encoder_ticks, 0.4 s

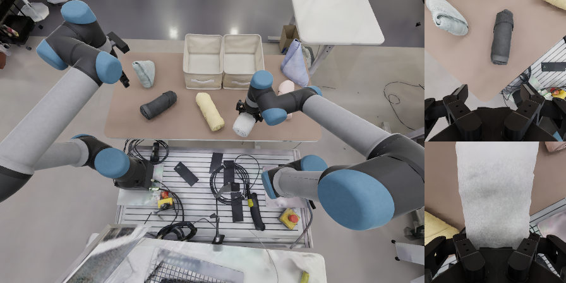R joints -160 -103 135 -122 -90 48, 269 -168 137, -1 -1 -100, -47 -88 1, 67. L joints -205 -116 115 -89 -90 17, 335 399 318, -1 0 -100, -68 -74 1, 85. Camera -187 5 1000, 35 0 -94, 3 -100 1
232,878,3583,661,1023,2598,67,-283,733,3357,1036,1022,2245,85

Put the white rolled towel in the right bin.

220,944,3495,688,999,2546,28,-283,733,3357,1036,1022,2245,85
